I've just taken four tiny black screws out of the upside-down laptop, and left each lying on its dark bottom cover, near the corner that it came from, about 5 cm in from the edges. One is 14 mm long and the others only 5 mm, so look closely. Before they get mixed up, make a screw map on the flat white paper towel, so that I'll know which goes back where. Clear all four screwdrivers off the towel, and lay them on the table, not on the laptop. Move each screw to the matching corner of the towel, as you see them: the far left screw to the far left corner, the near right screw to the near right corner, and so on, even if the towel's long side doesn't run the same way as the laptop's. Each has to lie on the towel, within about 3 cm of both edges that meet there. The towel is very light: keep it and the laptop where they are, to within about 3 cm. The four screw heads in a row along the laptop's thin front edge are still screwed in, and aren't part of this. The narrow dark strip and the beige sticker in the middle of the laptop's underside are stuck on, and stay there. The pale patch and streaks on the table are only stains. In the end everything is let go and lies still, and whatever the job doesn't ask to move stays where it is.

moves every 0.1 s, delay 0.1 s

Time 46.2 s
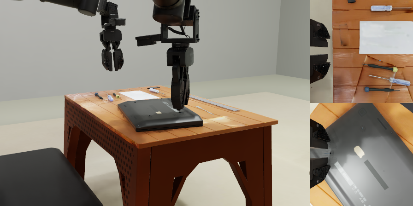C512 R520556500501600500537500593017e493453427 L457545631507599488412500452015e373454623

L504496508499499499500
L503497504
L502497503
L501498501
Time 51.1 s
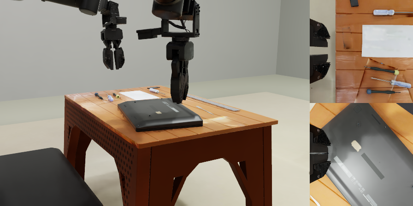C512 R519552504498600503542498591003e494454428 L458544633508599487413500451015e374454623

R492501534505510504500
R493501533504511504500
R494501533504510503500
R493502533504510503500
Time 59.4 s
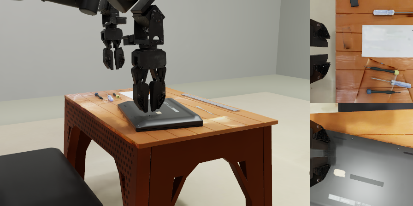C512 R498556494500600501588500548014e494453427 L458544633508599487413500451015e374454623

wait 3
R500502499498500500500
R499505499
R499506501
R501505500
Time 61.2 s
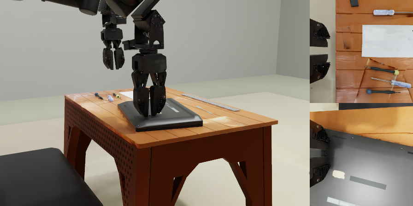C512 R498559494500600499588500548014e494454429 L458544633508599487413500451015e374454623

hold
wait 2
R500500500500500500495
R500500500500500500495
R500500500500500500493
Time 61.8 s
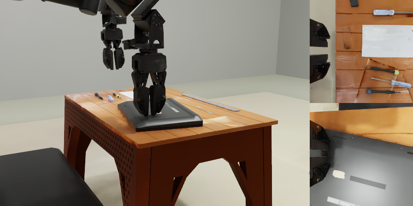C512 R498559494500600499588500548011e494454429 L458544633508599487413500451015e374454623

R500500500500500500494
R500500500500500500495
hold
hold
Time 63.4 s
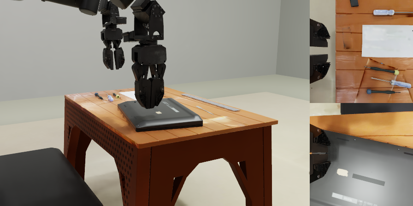C512 R497553494499600499588501548003e495452429 L458544633508599487413500451014e374454623

R498494532504500501500
R497498536504500501500
R497500537504500502500
R497501536503500502500
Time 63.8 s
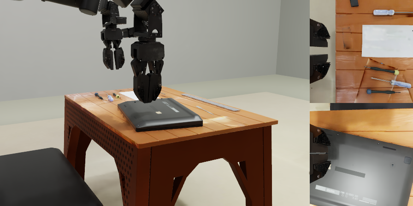C512 R496552506497600504587500548003e496455435 L458544633508599487413500451014e374454623

R498501536503501501500
R497500536504501502500
R498501535504500502500
R498501536503500502500
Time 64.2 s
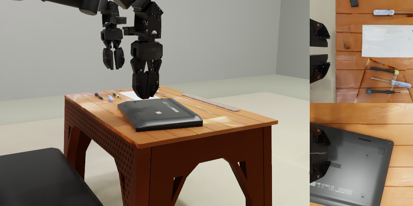C512 R494552522494599509588500548003e496460446 L458544633508599487413500451014e374454623

R497501537503500502500
R498500537504501501500
R497501535504501501500
R497502536504500502500
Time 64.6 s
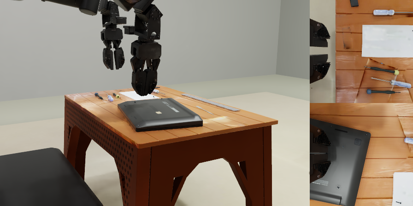C512 R492552537492599514588500548002e495463456 L458544633508599487413500451014e374454623

R497502536503500502500
R498501536503501502500
R497500536504501502500
R498501535504501502500
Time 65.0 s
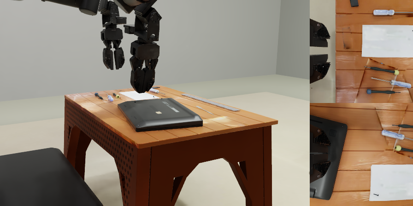C512 R490553550489598518587500548002e493465466 L458544633508599487413500451014e374454623

R497501536503500502500
R497501536503500501500
R498501536504501501500e489504525
R498502535504501502500
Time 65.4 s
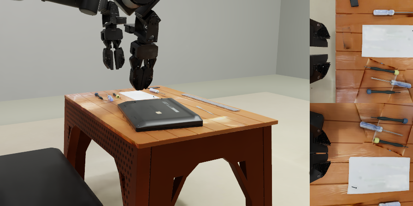C512 R488553565487596523587500549002e490467476 L458544633508599487413500451014e374454623

R498502520
R499506515
R499510518502500501500
R498509521503500501500
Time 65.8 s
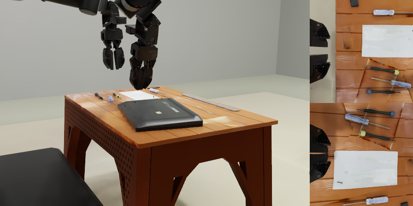C512 R486555575485595527587500548002e487467482 L458544633508599487413500451014e374454623

R501507509
R500508504
R500511503
R499511503501500501500
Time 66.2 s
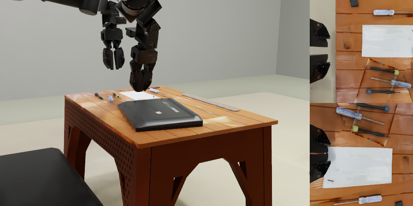C512 R486558579485595528588500548002e484468486 L458544633508599487413500451014e374454623

R499509502
R500508501
R499507503
R499508503
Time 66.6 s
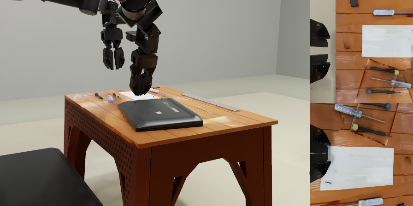C512 R486561580484594529588500548002e483469487 L458544633508599487413500451014e374454623

R499508502
R500505501e503497501
R500502500e504497500
R502500500
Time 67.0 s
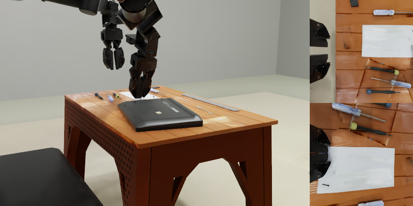C512 R485564580484594529588500548002e482469489 L458544633508599487413500451014e374454623

hold
hold
hold
R500500500501500500514
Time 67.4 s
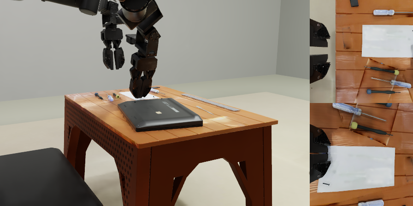C512 R486564580484594529588500548002e483468489 L458544633508599487413500451014e374454623

R500500500501500501512
R500499500500500501509
R500497501
R500487500
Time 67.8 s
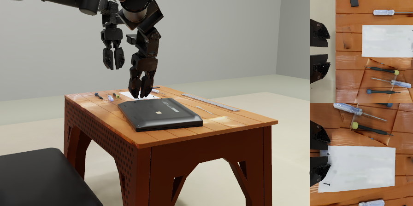C512 R486564580484594529588500548013e483468488 L458544633508599487413500451014e374454623

R500477498
R506474491500500499500
R510475483
R513483476499500500500 L503501489501501500500
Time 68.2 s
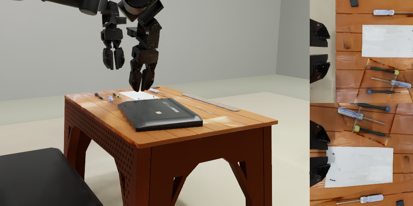C512 R488556577485595528588500548013e487466484 L458544633508599487413500451014e374454623

R515489473499500499500e516492476 L505502478501502500500
R515493472499500499500 L507503466501504501500
R515495471498499499500 L507504464501504501500
R514496470 L510503462501504500500
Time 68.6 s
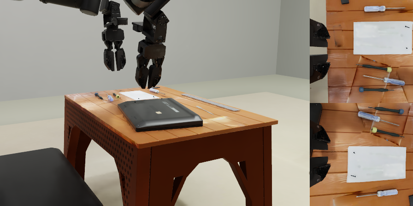C512 R495552564486596526588500548013e494463473 L461545622507599489411501455014e376457621

R514496470498499499500 L510502465501504500500
R514496470 L510502464501504501500
R514495471499500499500 L509503464501504501500
R516496469 L510503463501504500500
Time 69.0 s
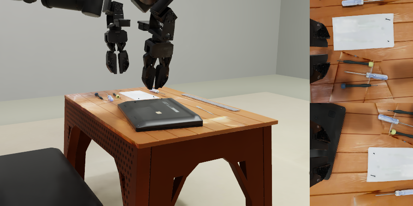C512 R502551551488596523588500548013e498460462 L465546608505599491409501459014e381462617

R514495471498499500500 L509503464501504500500
R514495471 L510502464501504500500
R515495471499500499500 L510502464501504500500
R516496469498500499500 L510502464501504500500
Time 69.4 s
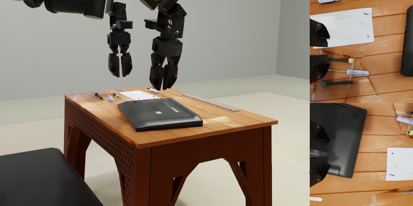C512 R508549540488597521588500548013e500457454 L468547596504600492407501463014e386467613

R514496471498499499500 L509503464501504501500
R515496471e499493476 L509503464501504501500
R515496470499500499500e497493476 L510503465501504500500
R514496470498500499500 L509502465501504500500
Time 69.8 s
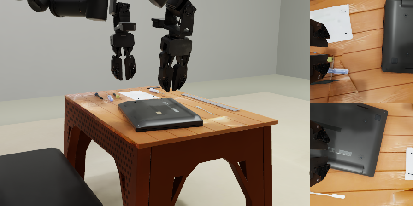C512 R515548528490598519588500548013e501453444 L473548582503600494405501469014e394471608

R515496470 L509502465502504501500
R515496470499500499500 L509503465502504501500
R516496469498500499500 L510503465501504500500
R515495471 L509503466501504500500
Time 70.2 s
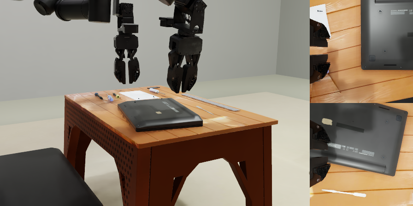C512 R522547515491598516588500548013e500449435 L477549567502600496403501474014e402475601

R516496470498500499500 L509503466502503500500
R517496468 L509503465502503501500e526499482
R516496470498500499500 L509503465501504501500e527497483
R510498481 L507501481501503500500
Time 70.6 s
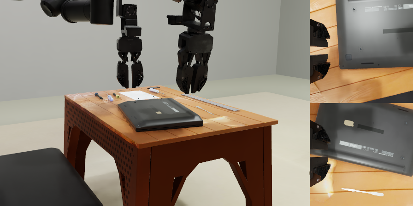C512 R528545503492599514588500548013e499444428 L481550553501600497402501478014e411476593

R508498485 L504502484501502500500
R508498483 L505503482501502500500
R511498479498501499500 L505502479
R506498488 L503502488
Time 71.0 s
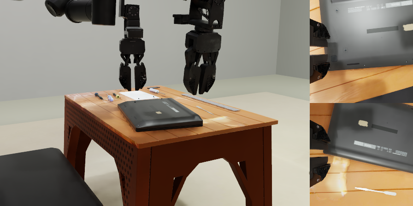C512 R532544496493599512588500548013e498442424 L483551545501600498402501482014e417476588

R502499496e497502497 L503505493501501500500e510496496
Re497503498 L502508493e510496496
L502507494
L501506495
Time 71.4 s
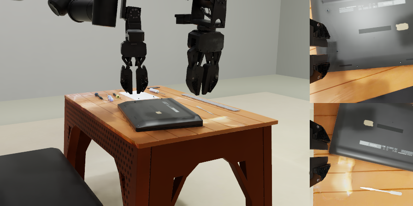C512 R534544494494599511588500548013e498442423 L485553542501600499401501483014e420475585

L501506495
L500506494500501501500
L500506494
L500505495
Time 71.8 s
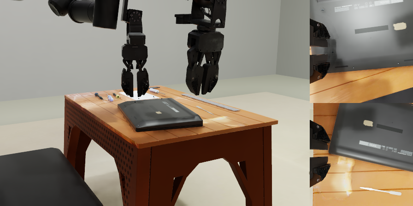C512 R534544494494599512588500548013e498442423 L486555540501600499401501484014e421475583

L499503497
L499502498
L499501499
L499501499
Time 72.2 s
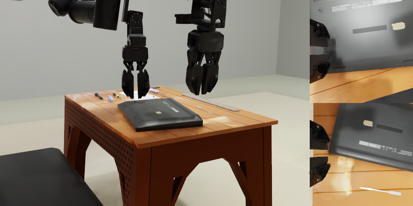C512 R533544494494599512588500548013e497442423 L486556539501600499401501484014e421476582

L498501499
L498501499
hold
hold
hold
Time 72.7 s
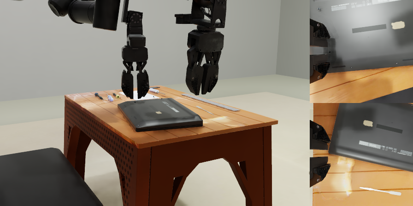C512 R533544494494599512588500548013e497442423 L485556539501600499401501484014e421476582

L498503500501501500500
L497505500
L497506499
L499506499
L500505499
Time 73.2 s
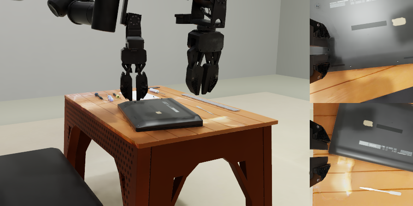C512 R533544494494599512588500548013e497442423 L485558539501600500401501485014e421476581

L500504500
L500503500
L500502500
L500500500
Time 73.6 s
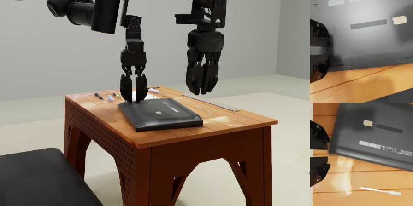C512 R533544494494599512588500548013e497442423 L484559538501600500401501485014e420477581

hold
L500499500
L499498501
hold
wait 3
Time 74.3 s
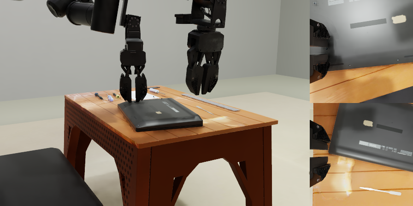C512 R533544494494599512588500548013e497442423 L484559538501600500401501485014e420477581

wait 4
L500500500500500500495
L500500500500500500495
L500500500500500500492
L500500500500500500494
L500501500500500500495
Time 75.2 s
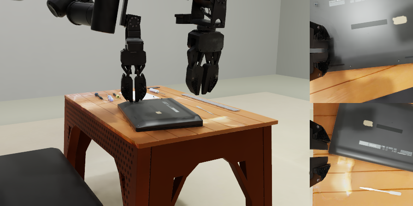C512 R533544494494599512588500548013e497442423 L484558539501600500401501485006e420477581

hold
hold
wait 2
L500497499
L500494499
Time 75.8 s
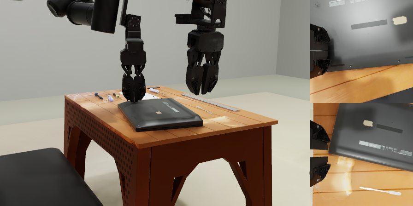C512 R533544494494599512588500548013e497442423 L484558539501600500401501485002e420476581

L501487500
L501483501
L502489501
L502496500
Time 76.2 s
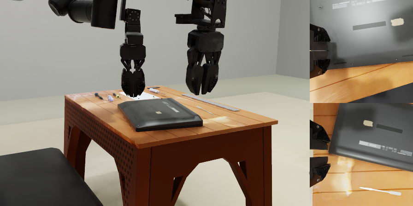C512 R533544494494599512588500548013e497442423 L484554538500600500401500485001e421475583

hold
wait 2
L499497509
L497495518500499500500
L496497528500497500500
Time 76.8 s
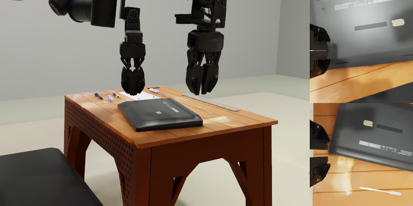C512 R533544494494599512588500548013e497442423 L483553541501600500401501485001e420475585

L495500531
L494502533500498500500
L493503532
L494503531500498500500
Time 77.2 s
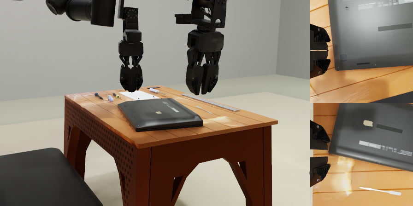C512 R533544494494599512588500548013e497442423 L481553554501600500402501482001e415474594

L493503532500497500500
L493503531
L494503532499498500500
L494503532499497500500
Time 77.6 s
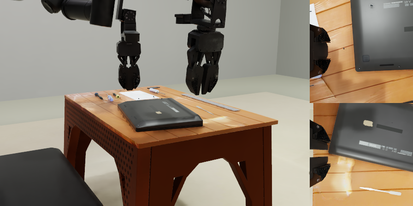C512 R533544494494599512588500548013e497442423 L478554567501600500402501479000e408472601

L493502533500497500500
L493503531
L494503531500498500500
L493503532500497500500
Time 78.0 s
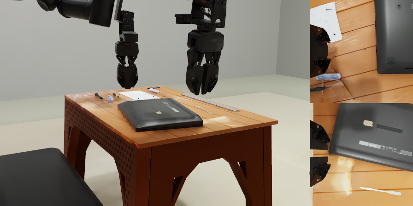C512 R533544494494599512588500548013e497442423 L475555580501600500403501476000e402470607

L493503533500497500500
L493503533
L494503533500498501500
L493503534500497501500
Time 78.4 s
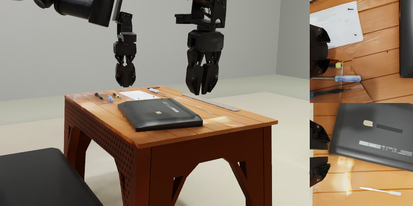C512 R533544494494599512588500548013e497442423 L473556593501600500404501473000e396467612

L494503533500497500500
L496502520
L496504516
L496506516499499500500
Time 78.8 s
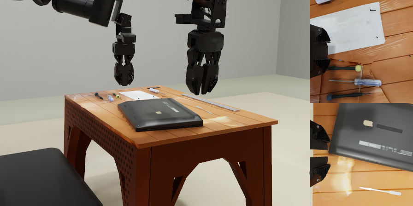C512 R533544494494599512588500548013e497442423 L471556604500600501405501470000e393464616

L495505521
L497503512
L498506507
L499509505500499500500
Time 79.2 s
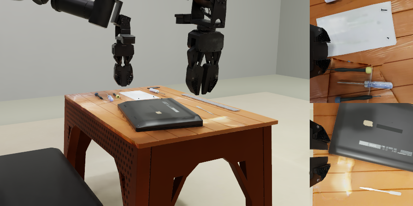C512 R533544494494599512588500548013e497442423 L469558610500600500405501469000e391463617

L498509504
L499508501
L499508502
L500507502
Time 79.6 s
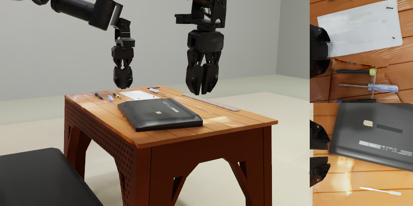C512 R533544494494599512588500548013e497442423 L469561612500600501405501468000e391463616

L500507502
L500505501
L499503500
L500502499
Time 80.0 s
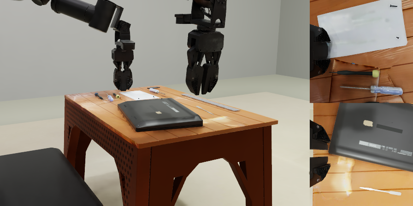C512 R533544494494599512588500548013e497442423 L468563613500600501405500468000e392464616

hold
hold
L501500498
L501500498
hold
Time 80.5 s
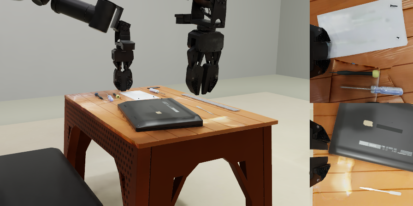C512 R533544494494599512588500548013e497442423 L468564613500600501405500468000e392464616

hold
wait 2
L500491496500500500514
L501482493500500500514
L505481484500501500511
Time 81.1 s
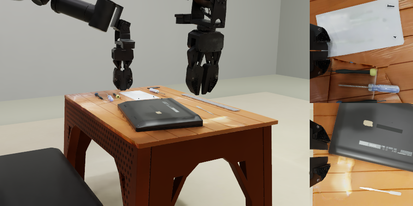C512 R533544494494599512588500548013e497442423 L468562611500600500405500468005e392464616

L508484477501502499505
L509490469500503499500
L507495467500503500500
L508496468500503500500
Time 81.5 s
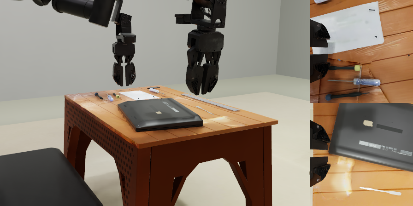C512 R533544494494599512588500548013e497442423 L471556600500600500404500471013e394465614

L508495468500503500500
L508495469500503500500
L508495468500503499500
L508496468500503499500
